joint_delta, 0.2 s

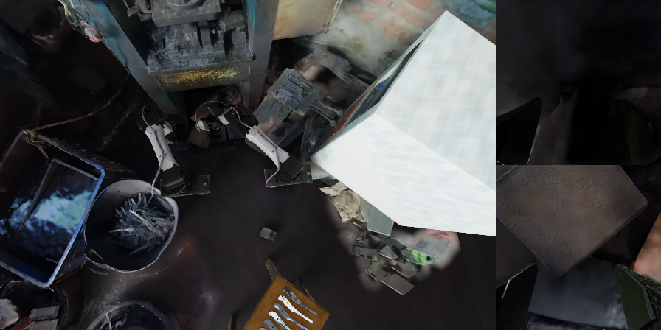R joints 37 188 124 -1 -38 -64, 363 149 113, -12 68 -72, 95 29 12, 86. L joints 20 183 90 9 7 -73, 338 297 58, 12 -8 -99, 99 5 12, 86. Camera -92 -2 1323, 18 -6 -98, -10 -99 4

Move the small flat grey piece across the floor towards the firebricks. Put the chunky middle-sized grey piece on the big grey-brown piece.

R498497497489500501501 L501494498498502503501
